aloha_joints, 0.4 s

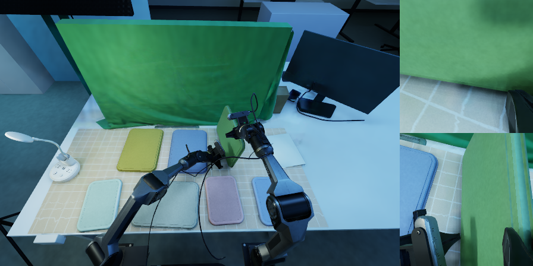R joints 10 100 -91 -8 47 0, 477 -235 235, 62 0 -78, 17 -98 14, 19. L joints -44 150 -122 -46 22 67, 467 -186 25, 39 -71 -59, -91 -41 -10, 0. Camera -43 -36 870, 63 -2 -78, 0 -100 2
[-0.762, 2.618, -2.133, -0.801, 0.378, 1.162, 0.00, 0.181, 1.744, -1.585, -0.136, 0.820, -0.003, 0.19]

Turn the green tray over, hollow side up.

[-0.761, 2.627, -2.137, -0.794, 0.377, 1.155, 0.00, 0.164, 1.760, -1.580, -0.131, 0.816, -0.017, 0.18]
